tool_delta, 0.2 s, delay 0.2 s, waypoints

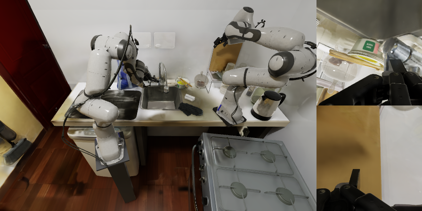R 504 495 1254, -16 86 48, -94 1 -33, 89. L -7 786 1178, 75 58 30, -53 27 80, 2. Camera 908, 0 68 73, 100 0 0

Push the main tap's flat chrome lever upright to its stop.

R500500500 L493500507501498499499
